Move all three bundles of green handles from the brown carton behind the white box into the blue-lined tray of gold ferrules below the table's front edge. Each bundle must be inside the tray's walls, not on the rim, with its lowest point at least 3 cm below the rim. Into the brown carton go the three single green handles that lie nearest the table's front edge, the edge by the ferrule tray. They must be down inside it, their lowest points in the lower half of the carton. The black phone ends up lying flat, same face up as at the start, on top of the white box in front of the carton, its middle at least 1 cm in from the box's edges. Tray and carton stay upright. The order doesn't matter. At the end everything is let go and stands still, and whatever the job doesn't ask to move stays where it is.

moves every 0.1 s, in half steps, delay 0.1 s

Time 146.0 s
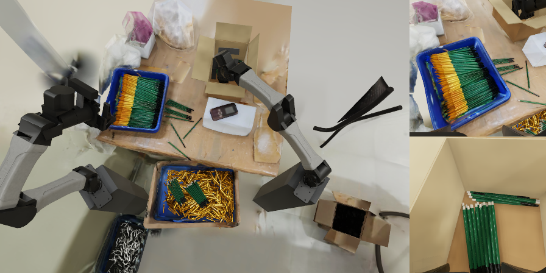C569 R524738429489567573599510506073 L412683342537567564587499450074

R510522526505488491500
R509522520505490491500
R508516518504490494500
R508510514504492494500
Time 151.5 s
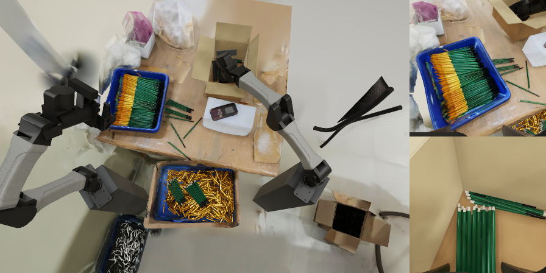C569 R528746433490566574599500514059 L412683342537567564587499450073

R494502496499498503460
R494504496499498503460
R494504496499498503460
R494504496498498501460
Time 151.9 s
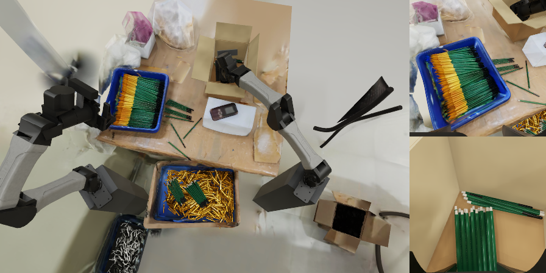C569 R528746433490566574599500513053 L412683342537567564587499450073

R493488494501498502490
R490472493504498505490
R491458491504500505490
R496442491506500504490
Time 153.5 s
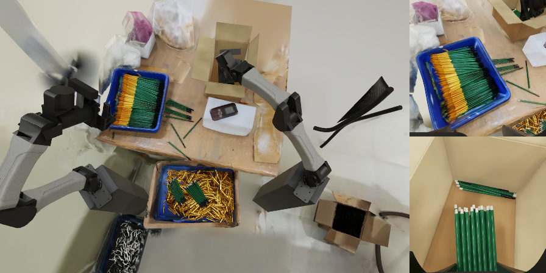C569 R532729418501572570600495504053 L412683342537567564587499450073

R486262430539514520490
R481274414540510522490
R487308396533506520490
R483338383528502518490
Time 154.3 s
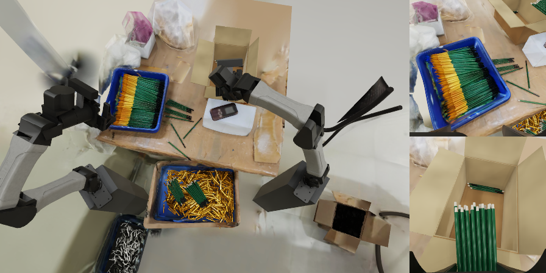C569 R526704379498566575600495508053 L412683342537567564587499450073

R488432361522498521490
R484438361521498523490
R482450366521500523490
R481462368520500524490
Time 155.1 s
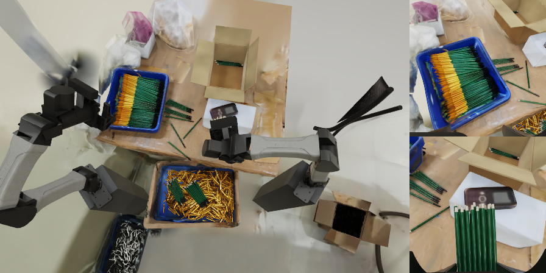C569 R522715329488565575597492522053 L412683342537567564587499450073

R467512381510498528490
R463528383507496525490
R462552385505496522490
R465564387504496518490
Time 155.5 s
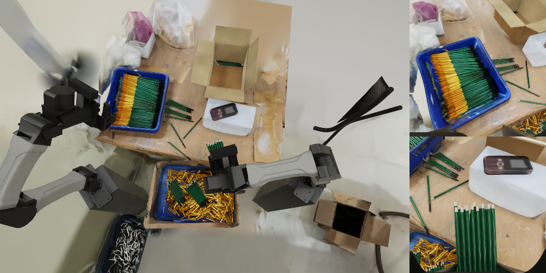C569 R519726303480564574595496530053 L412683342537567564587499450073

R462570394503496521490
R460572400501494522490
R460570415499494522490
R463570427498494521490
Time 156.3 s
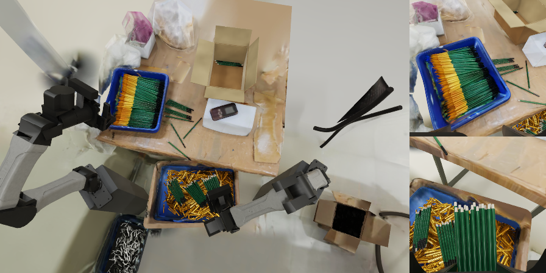C569 R516762277472566570593501537053 L412683342537567564587499450073

R474598472499496512490
R474594481500498511490
R477578493502500510490
R475566498503500512490
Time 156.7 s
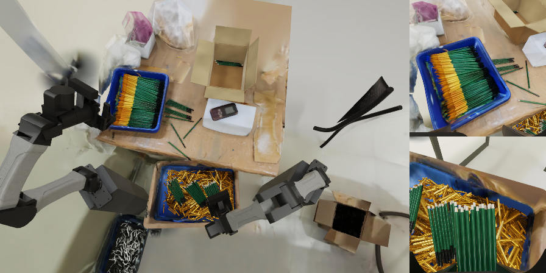C569 R519784275473567569592498538053 L412683342537567564587499450073

R471544500501500513490
R473530503503500512490
R473518503503500512490
R474512505505500511490
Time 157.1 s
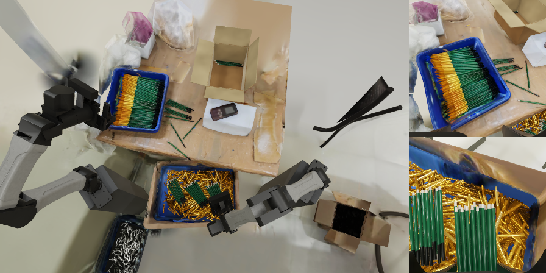C569 R522795277475567569592495538053 L412683342537567564587499450073

R469498503504500514490
R462486499502500514490
R457480497503500516490
R457480497503500516490
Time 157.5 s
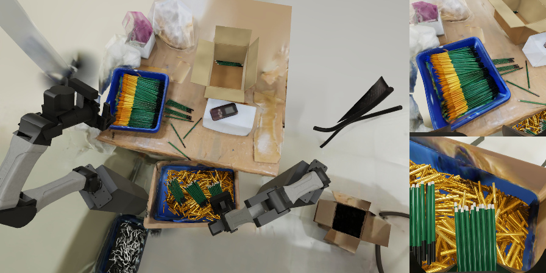C569 R523797277476567570592494538053 L412683342537567564587499450073

R457478497503500516490
R457480497503500516490
R457480497502500514490
R466480498503500512490
R472484497501500508490
R484488498
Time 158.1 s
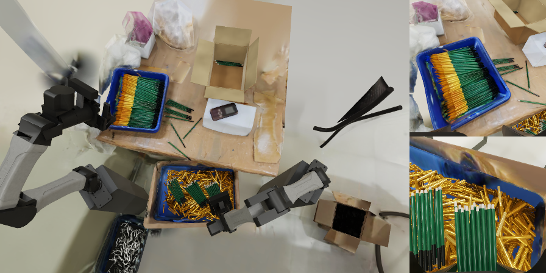C569 R519796277472565571593499538053 L412683342537567564587499450073

R492492497
R497496499
R497496497
R497496497
R498496496
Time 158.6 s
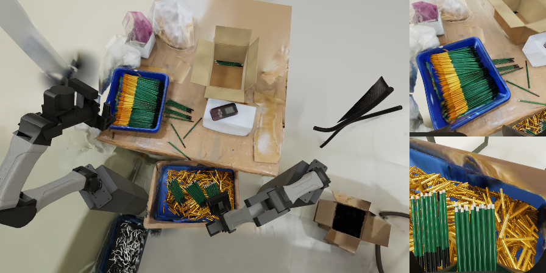C569 R518795277472565571593500538053 L412683342537567564587499450073

hold
hold
R500498500500500500514
R499498498498500501514
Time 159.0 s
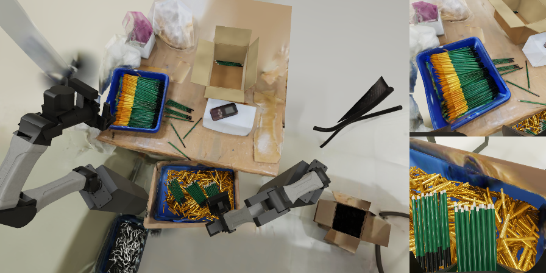C569 R518795277471565571593500538053 L412683342537567564587499450073

R499498498500500500513
hold
hold
hold
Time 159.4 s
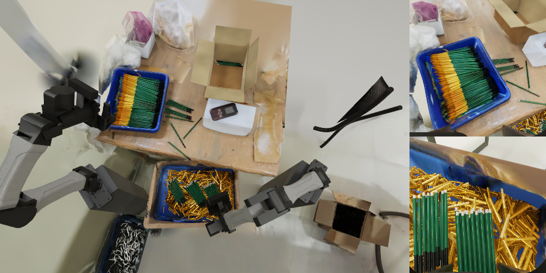C569 R518795277471565571593500538064 L412683342537567564587499450073

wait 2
R490484493497500503500
R480468489495500509500
R469448483493500514500
R459430481490500517500
R453412477489500520500
R455406478489500520500
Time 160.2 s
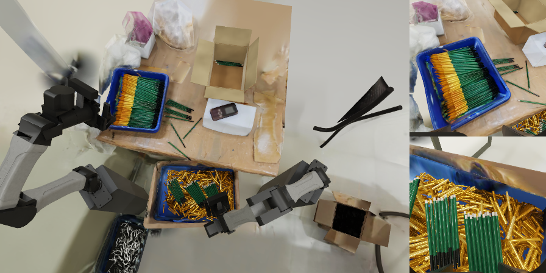C569 R513788274467565569592508537064 L412683342537567564587499450073

R464394483492498517500
R471384489493498514500
R475376507494496507500
R478374525496492502500
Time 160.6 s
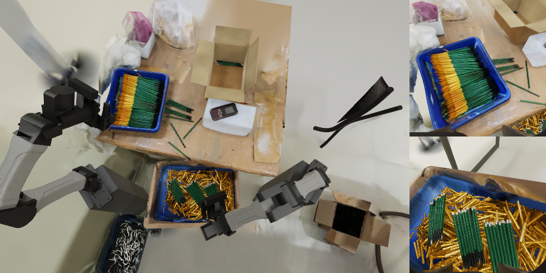C569 R506770272460564566591518537064 L412683342537567564587499450073

R470382561499482492500
R466388585502474486500
R462402607505464478500
R464416615507456471500
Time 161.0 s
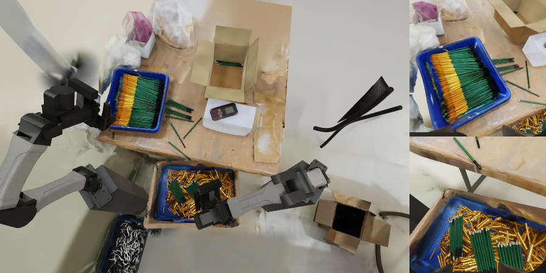C569 R497750285456564563589520542064 L412683342537567564587499450073

R460426616508450468478
R447424611505446472478
R437418605505444478474
R435420599504444481493
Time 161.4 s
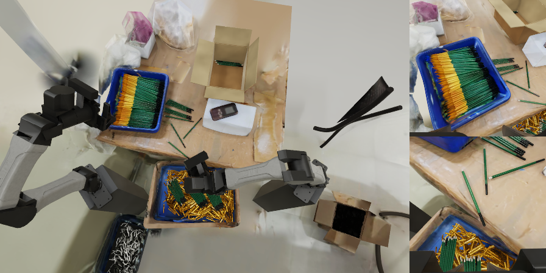C569 R488739307454569556582508557035 L412683342537567564587499450073

R448446585504448481491
R457482570504454481507
R470540546504462479500
R482580528503468477500
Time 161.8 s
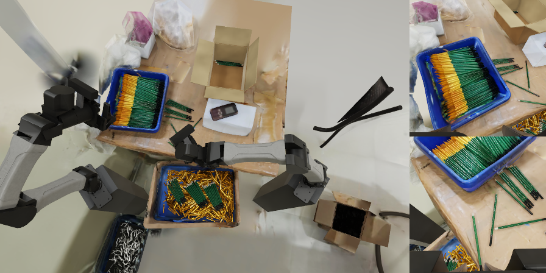C569 R479725323446568550571505571025 L412683342537567564587499450073

R492582506499476478500
R494558496498484486500
R492528492499488494500
R491514495499492498500
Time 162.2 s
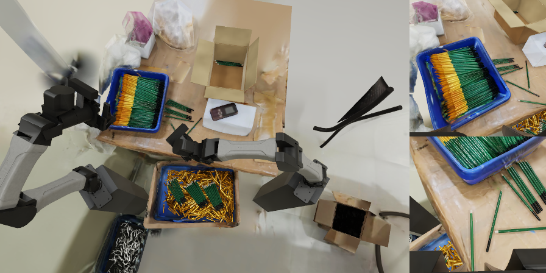C569 R479733325448572546565499576025 L412683342537567564587499450073

R493516494499494498500
R493516494
R494516496
R497516497
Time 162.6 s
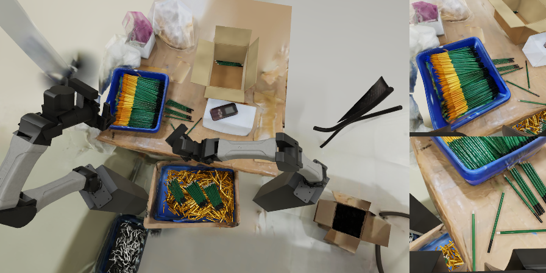C569 R478733324447572545564499577025 L412683342537567564587499450073

R499516498
R502510499
hold
hold
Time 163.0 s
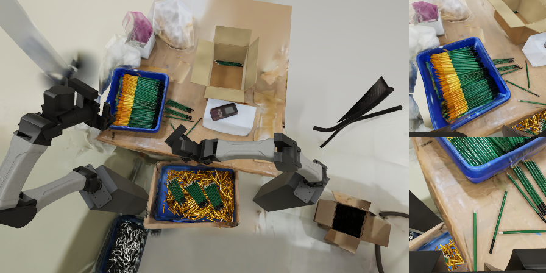C569 R478735324447572544563499578025 L412683342537567564587499450073

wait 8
R492514508
R481528517
R473542523
R469548529
R472534526
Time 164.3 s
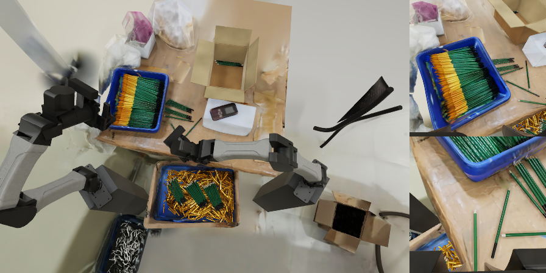C569 R476742326449573544563498577025 L412683342537567564587499450073

R475518518
R476504511
R478500505
R483502505
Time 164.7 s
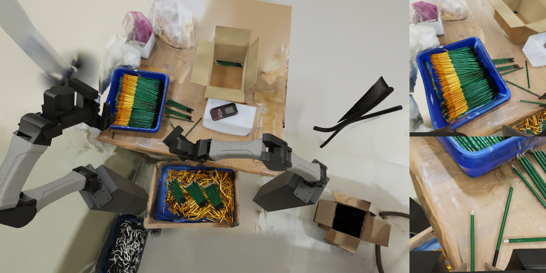C569 R475746328448573544563498577025 L412683342537567564587499450073

R485508505
R489512505
R491518504
R495518504
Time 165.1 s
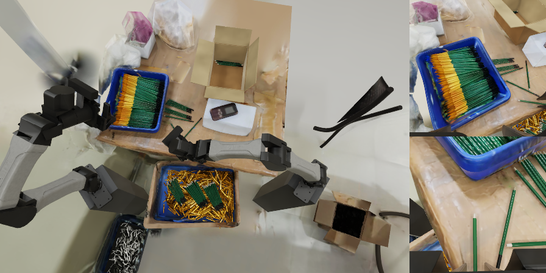C569 R473746328447572544563499577025 L412683342537567564587499450073

R497518503
R499518503
R499518503
R499518503
R499518503
R499516503
R501516502
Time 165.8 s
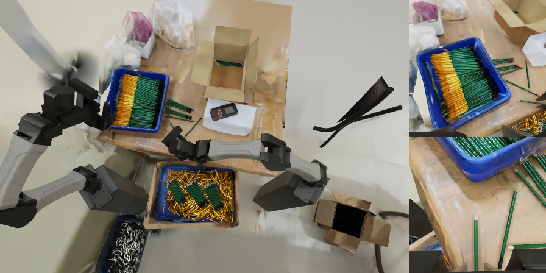C569 R472746329446571545563499578025 L412683342537567564587499450073

R503516501
R503516503
R503516503
R504516500
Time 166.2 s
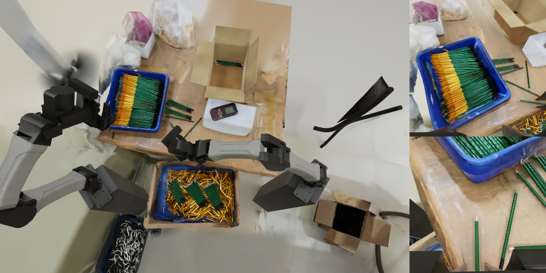C569 R472746329446571544563499578025 L412683342537567564587499450073

R505516502
R505516502
R505508502
R505502502
R505502502498500496475
R507502501498500496475
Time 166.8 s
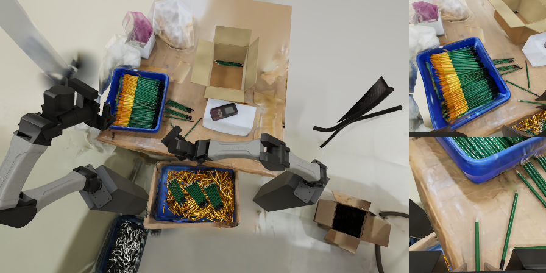C569 R471746329446571544563500578012 L412683342537567564587499450073

R509504500500500496488
R508504499
R508504499
R508504499
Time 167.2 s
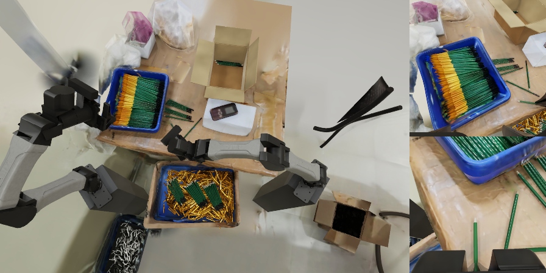C569 R471746329446571544563500578003 L412683342537567564587499450073

R507478501500502500497
R505454502
R517422519502506504497
R522388534503508507497
R534354557506514513497
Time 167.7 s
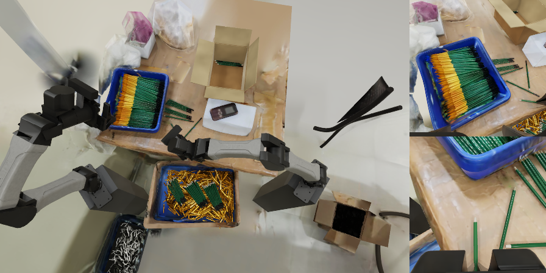C569 R475746329451575543563497577004 L412683342537567564587499450073

R539318579508518518497
R540284596510522528497
R542262599515522533497
R545262605517522534497
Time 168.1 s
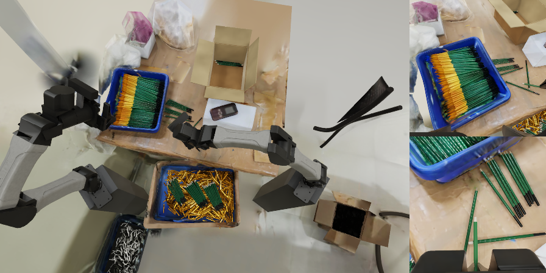C569 R486734343458577548571495570004 L412683342537567564587499450073

R548270608518522531497
R556286615518524531497
R562296619519524529497
R571312626520524526497
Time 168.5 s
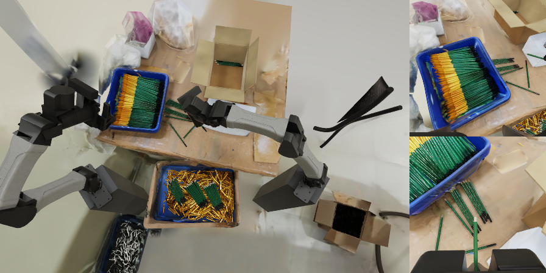C569 R495715362462574555580496560004 L412683342537567564587499450073

R575322629521522528497
R579348629522522525497
R585366626519520522497
R583390627517518519497
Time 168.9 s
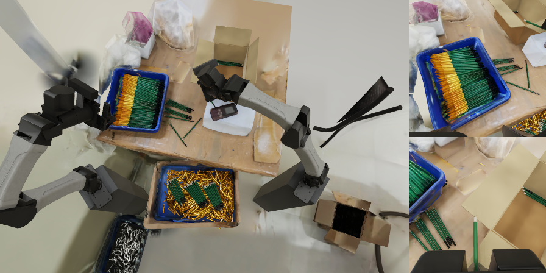C569 R509705386469570564588497547004 L412683342537567564587499450073

R577410628517518519497
R563462621514516511497
R550512611507516506497
R528550593503514501497
